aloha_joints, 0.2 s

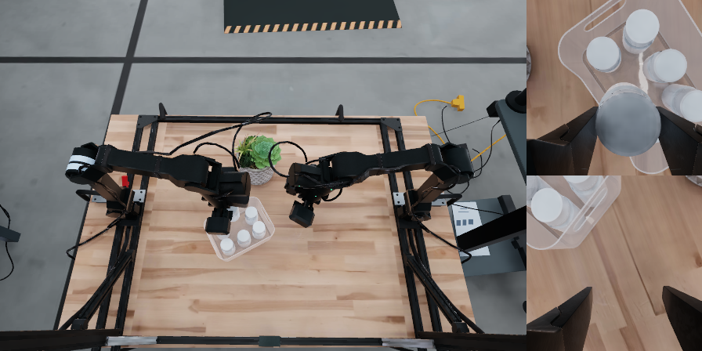R joints 1 97 76 -50 -1 24, -9 -85 138, -2 36 -93, 92 -36 -16, 47. L joints -3 97 81 -62 2 1, -35 113 160, -2 -26 -97, -100 10 -1, 37. Camera -339 25 1046, 42 -1 -91, 1 -100 1
[-0.048, 1.684, 1.414, -1.075, 0.032, 0.014, 0.47, 0.019, 1.701, 1.334, -0.874, -0.021, 0.411, 0.59]

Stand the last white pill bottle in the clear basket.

[-0.059, 1.698, 1.430, -1.077, 0.031, 0.010, 0.33, 0.019, 1.701, 1.334, -0.874, -0.021, 0.411, 0.58]
